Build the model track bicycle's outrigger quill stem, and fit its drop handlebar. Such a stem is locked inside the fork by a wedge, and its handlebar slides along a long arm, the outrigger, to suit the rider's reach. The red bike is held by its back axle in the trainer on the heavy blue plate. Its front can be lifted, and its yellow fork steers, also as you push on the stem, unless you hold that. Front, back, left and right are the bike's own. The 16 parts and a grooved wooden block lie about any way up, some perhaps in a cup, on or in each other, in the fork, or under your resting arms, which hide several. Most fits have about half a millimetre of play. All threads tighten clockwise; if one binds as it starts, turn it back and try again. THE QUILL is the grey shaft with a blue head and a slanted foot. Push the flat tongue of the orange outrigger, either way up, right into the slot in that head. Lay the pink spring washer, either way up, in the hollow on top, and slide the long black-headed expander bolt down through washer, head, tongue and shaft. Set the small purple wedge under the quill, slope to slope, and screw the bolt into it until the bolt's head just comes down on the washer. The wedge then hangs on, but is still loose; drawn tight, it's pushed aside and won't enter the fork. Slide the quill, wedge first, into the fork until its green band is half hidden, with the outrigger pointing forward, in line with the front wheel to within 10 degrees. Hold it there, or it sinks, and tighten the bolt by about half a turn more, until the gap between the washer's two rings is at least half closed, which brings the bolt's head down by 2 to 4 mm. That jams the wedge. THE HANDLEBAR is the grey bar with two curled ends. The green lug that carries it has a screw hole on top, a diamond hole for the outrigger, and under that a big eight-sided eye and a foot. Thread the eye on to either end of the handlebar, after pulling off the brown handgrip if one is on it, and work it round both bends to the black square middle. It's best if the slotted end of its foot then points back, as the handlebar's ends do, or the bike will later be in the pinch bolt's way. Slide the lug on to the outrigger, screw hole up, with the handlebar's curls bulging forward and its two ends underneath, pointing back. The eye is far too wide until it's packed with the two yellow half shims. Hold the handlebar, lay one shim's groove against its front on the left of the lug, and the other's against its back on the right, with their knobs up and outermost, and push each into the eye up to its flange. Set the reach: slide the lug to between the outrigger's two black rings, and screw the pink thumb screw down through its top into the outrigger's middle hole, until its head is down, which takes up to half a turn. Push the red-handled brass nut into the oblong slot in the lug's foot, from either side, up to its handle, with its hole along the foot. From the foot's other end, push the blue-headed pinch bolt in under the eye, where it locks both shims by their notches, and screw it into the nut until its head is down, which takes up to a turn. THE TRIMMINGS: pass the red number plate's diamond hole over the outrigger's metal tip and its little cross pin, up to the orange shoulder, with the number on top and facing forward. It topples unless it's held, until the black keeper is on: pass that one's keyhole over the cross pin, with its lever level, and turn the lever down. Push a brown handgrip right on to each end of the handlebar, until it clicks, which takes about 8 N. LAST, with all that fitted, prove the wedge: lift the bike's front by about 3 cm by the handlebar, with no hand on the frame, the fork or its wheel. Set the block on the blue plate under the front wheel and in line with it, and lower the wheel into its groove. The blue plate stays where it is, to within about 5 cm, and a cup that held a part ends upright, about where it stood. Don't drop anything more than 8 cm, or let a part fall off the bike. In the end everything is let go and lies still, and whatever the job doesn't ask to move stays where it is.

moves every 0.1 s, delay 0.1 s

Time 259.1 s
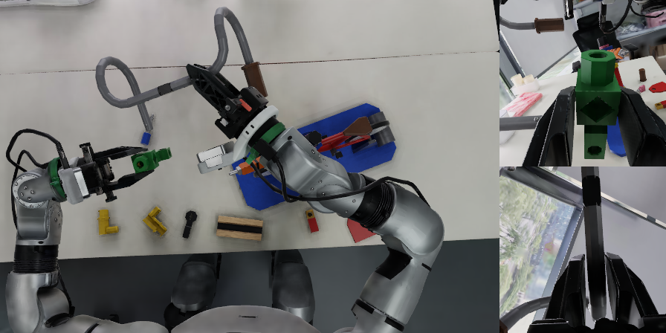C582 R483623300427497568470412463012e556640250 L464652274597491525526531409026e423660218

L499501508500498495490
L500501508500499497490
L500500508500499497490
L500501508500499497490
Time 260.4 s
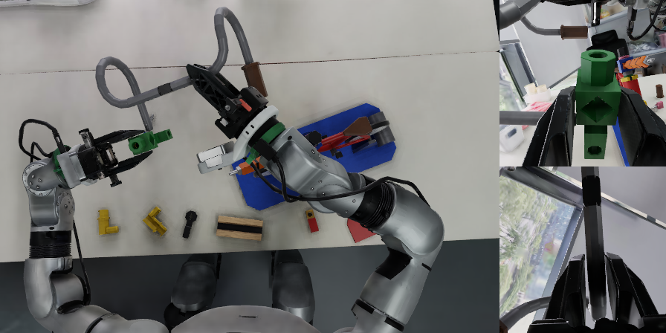C582 R483623300427497568470412463012e556640250 L463651281594479528533528410026e426664223

hold
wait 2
R499499500 L500499499501500499490
R498498500499499501490 L501498498
R503504500495494505490 L500494499499496499490
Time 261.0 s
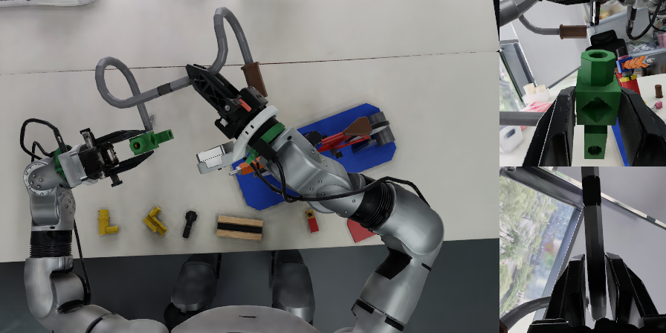C582 R483623299426496568470412463012e556640249 L464652281594479528533527410026e426663222

R510510501491490510490 L499491501497492500490
R510514500489487513490 L494489501496490501490
R507514499490486515490 L491489501497490501490
R504509497489485514490 L488485502497489497490
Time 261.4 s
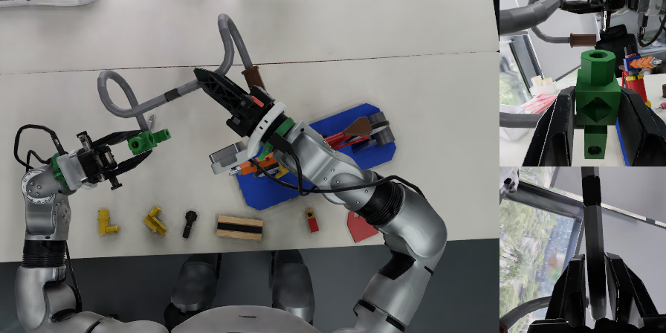C582 R485628300420494559483406469012e558643248 L463650281591483537540524412026e424662219

R504506497488485512490 L487481502498489494490
R504502494489485507490 L488481500502490488490
R506501493490486504490 L490483499507491485490
R507502494487488500490 L494487495515493488490
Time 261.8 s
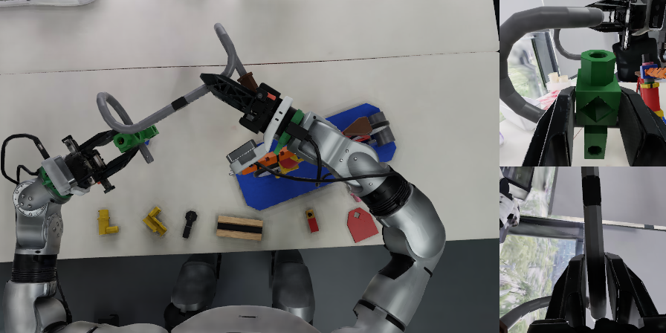C582 R486631298412492546498402480012e559645248 L459647281584477549553517417026e422660214

R508501496484490498490 L498492492520494493490
R506500499481492496490 L501495489522495501490
R504501500480493494490 L501495489521495505490
R503500499480494493490 L503494487520497509490
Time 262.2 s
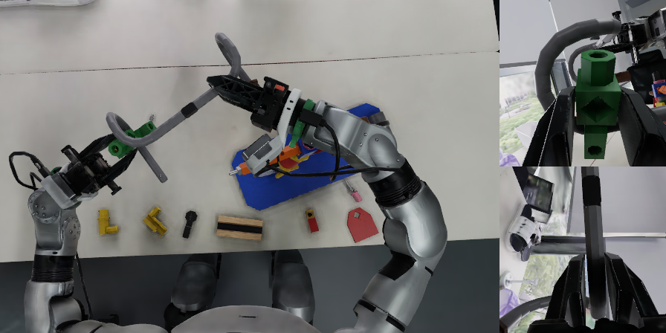C582 R488631298407504537494400497012e558643249 L459644279579460547560529425026e425667213

R503500497480494493490 L504493486520498510490
R502502495483496492490 L504497487518497513490
R501504493486498491490 L504502488517496515490
R502504491489499492490 L505504488516496516490
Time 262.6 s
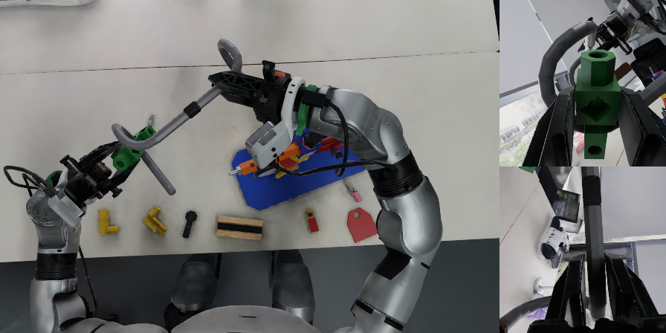C582 R489631297407521530484403516012e555638250 L460643275583460540556552435026e426669214

R504503491492499493490 L505503489515496514490
R504502492494499496490 L504502492511497510490
R504502494495499497490 L503500493509498508490
R504502494495499497490 L504500493508499507490
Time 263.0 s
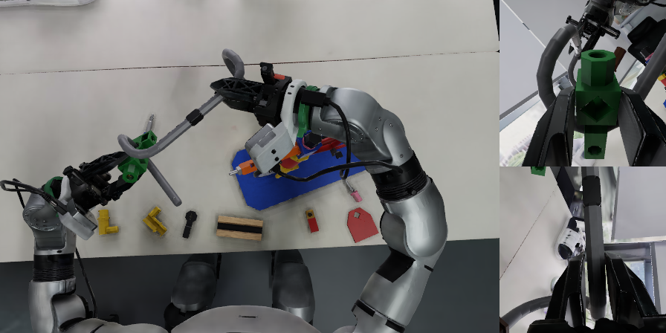C582 R490632295409530528476406524012e556636249 L462644272587468537548569446026e426669214

R505502494495498497490 L505500492508499507490
R505502494495499498490 L505499492508499507490
R505501495495499499490 L504499493507499505490
R503500497497499500490 L502499496505500503490
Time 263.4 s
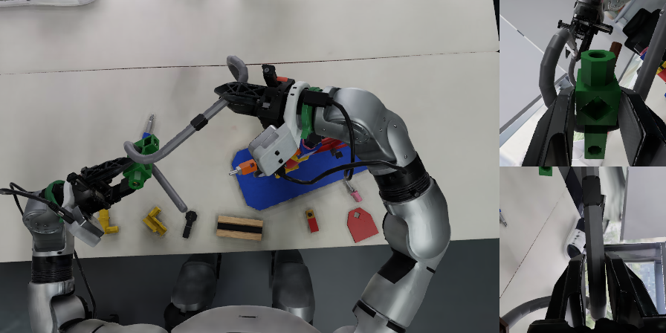C582 R491633293410535525472408528012e556635249 L464645270589472536543577453026e426668213

R501501497 L501499498
L500499498
L499499499
L499499499
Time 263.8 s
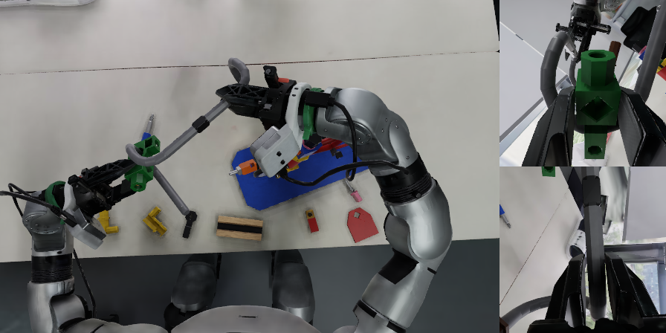C582 R491633293410535525472409529012e557635249 L464644270590473535541579455026e426668214

hold
hold
hold
hold
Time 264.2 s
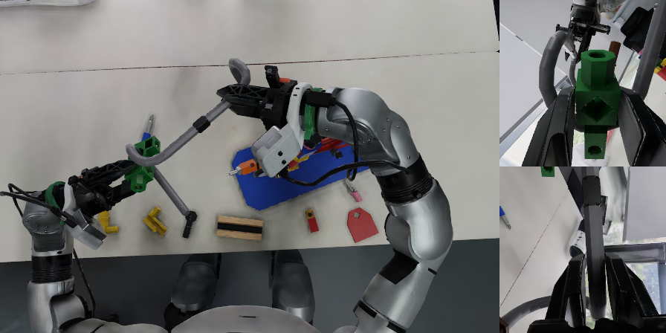C582 R492633293410535524472409530012e557635249 L464644269590473534541579455026e426668214

hold
hold
R507495496501500500490 L506497497502501499490
R513490491503500500490 L512494494504503498490
R516488486502500500490 L517492487510505503490
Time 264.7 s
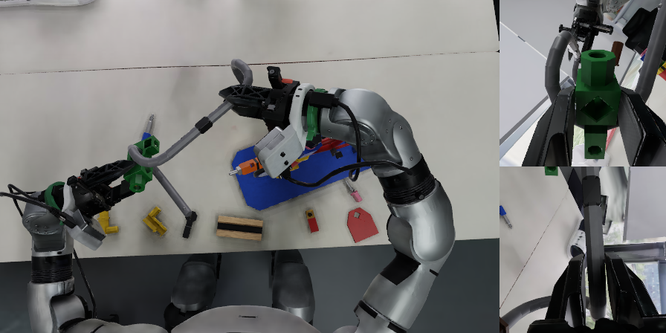C582 R493632292410535525472409529012e558635248 L465643269590471534542579456026e426668214

R516489483500500499490 L519492483515506507490
R513491481497499497490 L517493480517505510490
R510492481496499496490 L514493479518505511490
R509492481494500493490 L513494480518504512490
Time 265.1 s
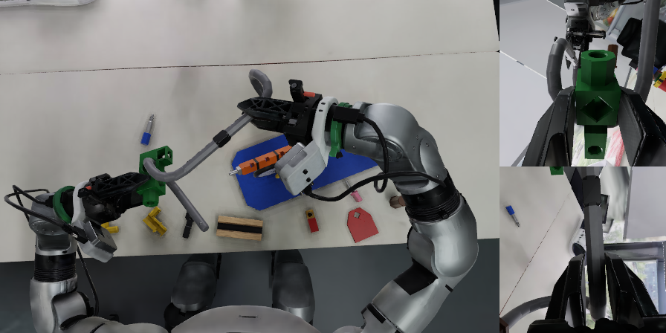C582 R499629286411538525470410530012e564633244 L470640263593473523534588468026e426669215

R509491480493502492490 L514495480518504513490
R511494480492504491490 L515497482517504513490
R513498481491506490490 L516499483517503513490
R509500484491506489490 L512501486518501512490
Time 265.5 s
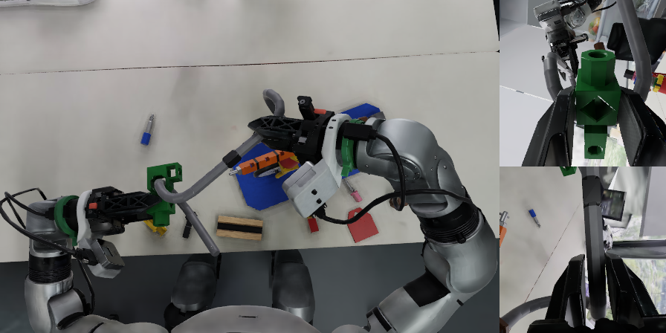C582 R503626279416549524462416538012e566628240 L475638257597482514520597486026e425667216

R504501487491505489490 L508503488518498511490
R502502490492506490490 L504501491519497510490
R502502492492507491490 L503500492518496510490
R501504497493506492490 L503502497518495510490
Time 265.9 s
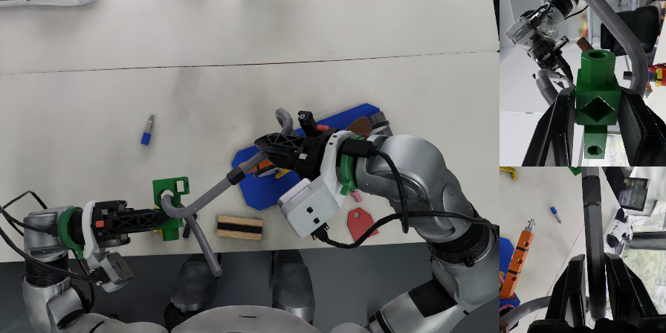C582 R505625274424561524454425547012e567624237 L477638252599492512506599509026e425667217

R501505502493505493490 L503504500518494510490
R500507506493505494490 L501503505517492509490
R500506508493507495490 L499503508516490509490
R497511509491507495490 L495505508514489510490
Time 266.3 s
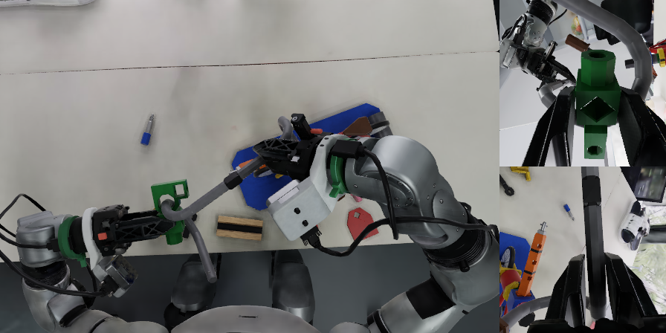C582 R504626273430568522451432555012e564621238 L478638252598500519494595531026e426667218

R494514508490506495490 L493507506513488511490
R493518507493505493490 L493513503509489514490
R493519506496505491490 L494518501505489516490
R493518506502503491490e493492501 L495521500500491518490
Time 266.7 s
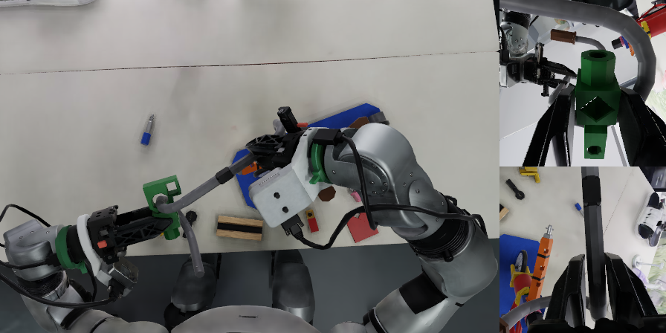C582 R502631274436574518450441564012e561620240 L475641253594510532476587543026e426667217

R492516507506501491490e494492500 L496521500497493519490
R496511506505500494490 L497513501496496512490
R494510507506500495490 L496511504495495509490
R493507508508499496490 L495510505494495508490
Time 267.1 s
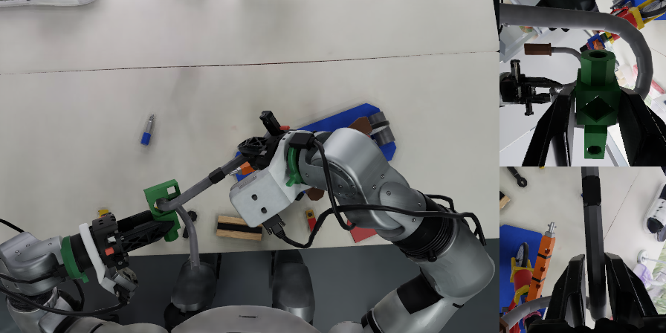C582 R499635274442579521445443562012e559618240 L474647253588529538456581540026e423664213

R492506508508499496490 L495511505493495509490
R494504508507500497490 L496509504494496506490
R495504507507499497490 L498509502493497505490
R495504506509498496490 L498510501492497505490
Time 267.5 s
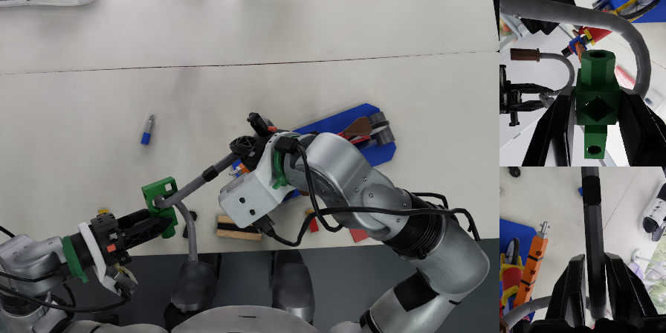C582 R497637276444579525442441556012e558618241 L472650254582539541447578533026e422661212

R494503506510497496490 L498510501491498506490
R493503506511497496490 L498510501491498506490
R496501505508499497490 L499507501493499503490
R498500505505500498490 L500505501495499500490
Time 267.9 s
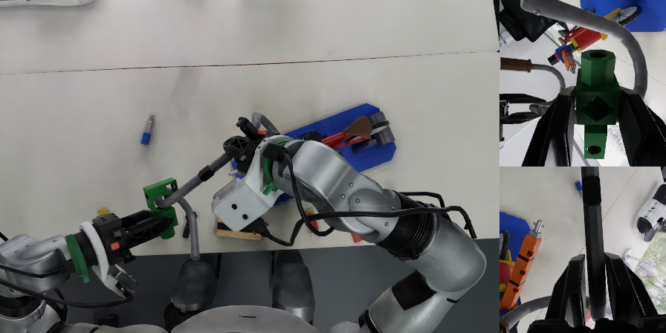C582 R495639276446579530437439548012e557618242 L472652253578549539440575527026e421658211

R500499504 L500503501497499499490
R500499505 L500502502
R500499505 L499502502
R500499505 L499502502
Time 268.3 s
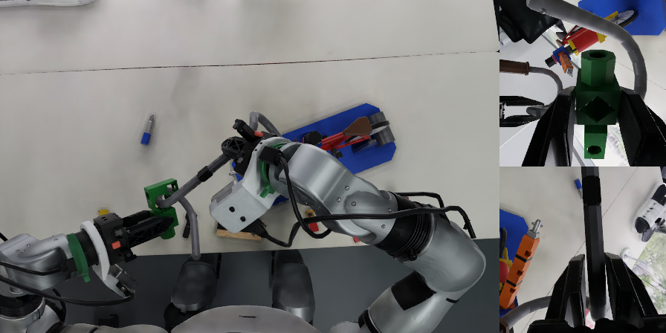C582 R494639276447579531436438546012e557618242 L472653253578550538440575525026e421657211

R501499504
R501499503
hold
hold
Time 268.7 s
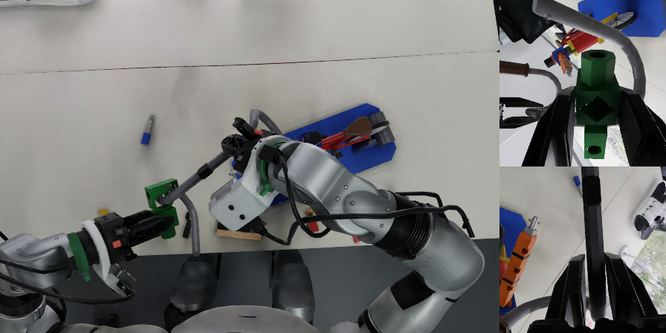C582 R494639277447579533436438546012e556618242 L472653253578550538440576524026e421657211

hold
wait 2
R495501501506496499490 L500505500494498503490
R491503502512492498490 L500510499488496506490
R489509502514490497490 L502514498482495506490
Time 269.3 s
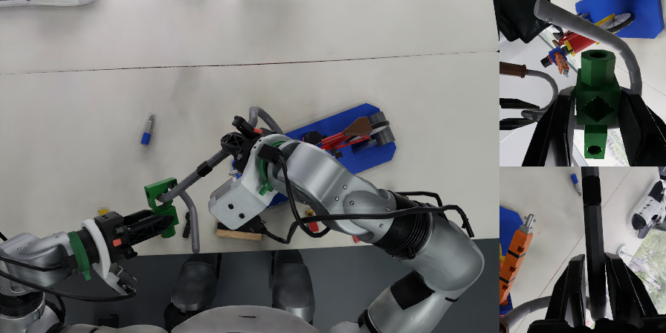C582 R493639278447577535435436542012e556618242 L471654254576553538438576520026e420656211

R489515502512489496490 L503516498480496504490
R490516501510489496490 L504514498479496502490
R490514500510489496490 L505512497479495500490
R491511500511489496490 L506509499480494497490
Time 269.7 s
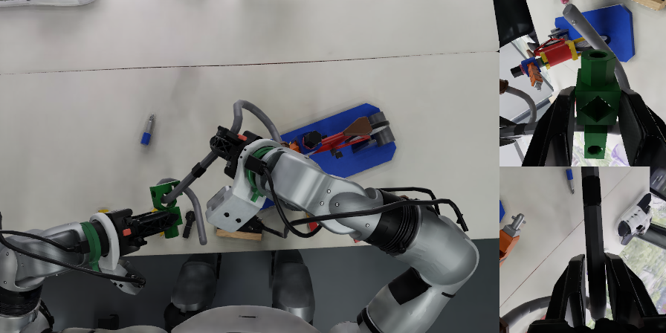C582 R490643279445574539429434524012e556620244 L472660253570565528432574498026e419650211

R490510500511489496490 L507508501480493495490
R490510499510489497490 L506506502481492494490
R490509499509489497490 L505504502481491493490
R490509498508488498490 L505501502482491492490
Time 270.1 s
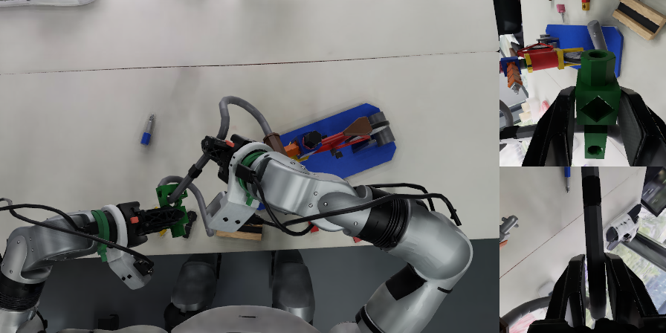C582 R486646279443571541424435506012e555621245 L474664254571568518437573474026e419647212

R490508497508488500490 L504500501482492491490
R492508497506489502490 L505498501482492491490
R492508496505489502490 L505496502482492490490
R493503491504485503490 L509487500484494488490
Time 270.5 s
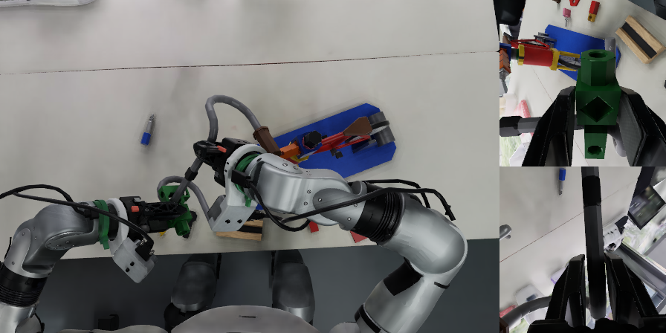C582 R483649279437567539425435490012e555623246 L475665254576565510448569450026e419645212

R494497488504483504490 L511479499485495486490
R497493485502480505490 L514473497486497484490
R498491484500479505490 L515472495487499483490
R500493482499479505490 L515473495488501482490
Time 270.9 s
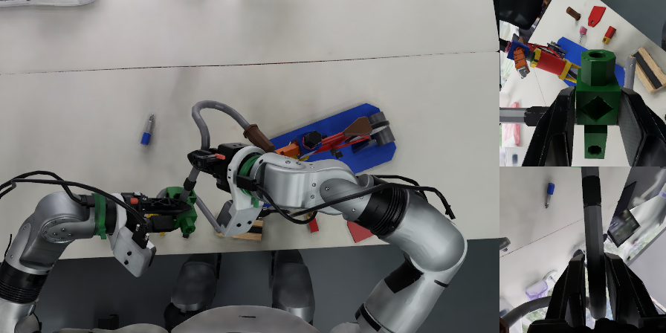C582 R481649275427563527431433473012e556625246 L478659254585553504462566435026e420643213

R501495481498479505490 L514474495488501482490
R501496479497480506490 L513477495488502481490
R502497480496481506490 L512479496488503482490
R505494481494484507490e499511504 L511478496488504482490
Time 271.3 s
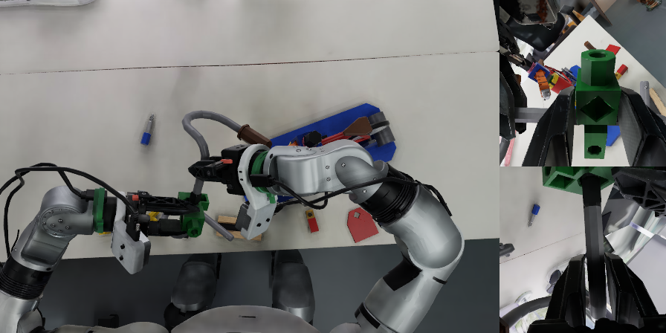C582 R481647270420559508443428460012e556627247 L483651252594534496475561425026e420645215

R507492482493485507490 L510476495488506483490
R515487485490490509490 L514477493486506487490
R520485486488493510490 L519476492484507491490
R523488492487498510490 L520482497484508495490
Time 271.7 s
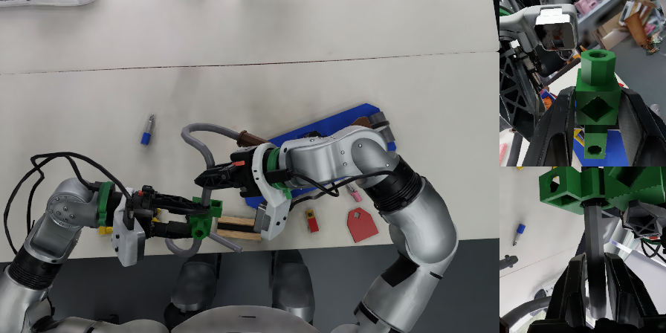C582 R485645266415551492455420460012e556631248 L488644251598515486480552417026e421649219

R521493498487502508490 L518487502485509497490
R517490502491504509490 L512487506489510499490
R513485503494505511490 L508484507492510501490
R510482502493505514490 L504480507490510502490
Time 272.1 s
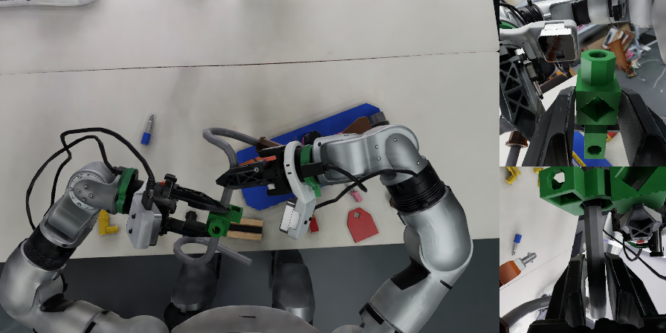C582 R492642266410541489463412471012e561632245 L494639251596510473471539413026e424649228

R508481501490505516490 L503478506486510502490
R502482499487502516490 L500477504485506507490
R498481497487500515490 L498477502485502511490
R505478498486501513490 L505474503486502510490
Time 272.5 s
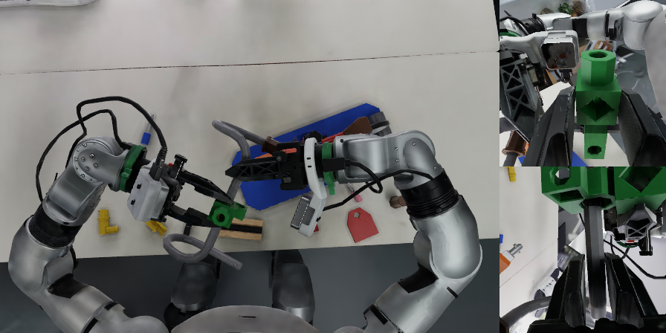C582 R494637268403525492477404483012e565635243 L495632253592511462460523411026e429645236

R515477500485502511490 L514472507485503507490
R513483500489501508490 L512480505490503503490
R506491499494500505490 L504491503495500501490
R501495498497499503490 L500496500
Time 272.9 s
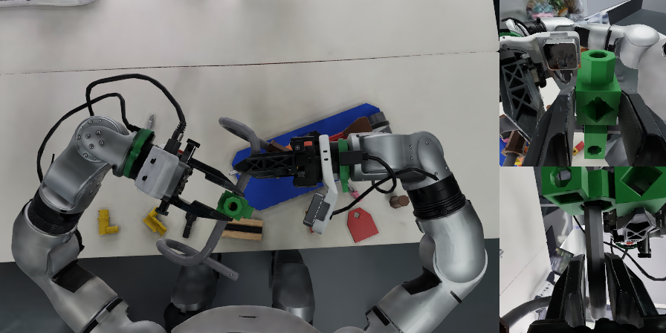C582 R497632269401514493486401496012e566635242 L498625255590513458457506410026e433639242

R500495497498499502490 L500496498
R500495497498499502490 L500495498
R500495497 L500495498
R500496497 L500496498
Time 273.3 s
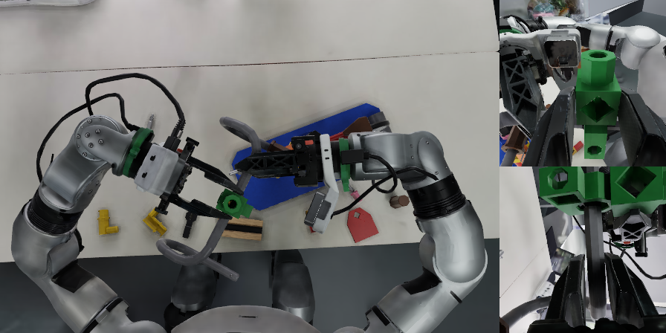C582 R497631269401513492487401498012e566635242 L498625255590513458457505410026e433639241

R500498498 L500497499
R500498499 L500497499
L500498499
hold
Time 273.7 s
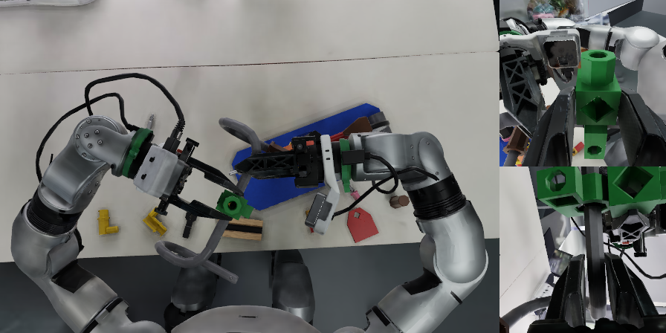C582 R497631268401512492489401499012e567635242 L498625255590513458457506410026e433638242

hold
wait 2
R499502498498500496490
R497503496496500492490
R496504495495500489490
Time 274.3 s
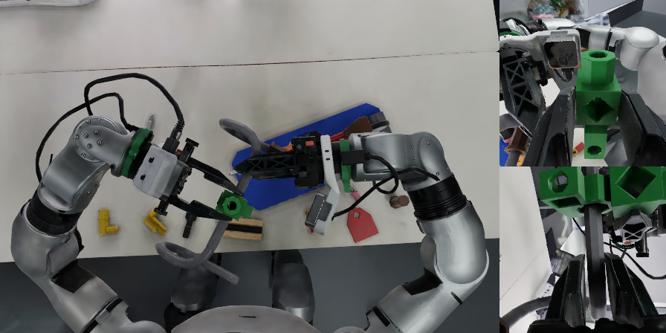C582 R497631268401514492486401499012e567634241 L498624255590513458457506410026e433638242

R496506495494500489490
R496506495493501489490
R496506496493501489490
R498505498495501492490
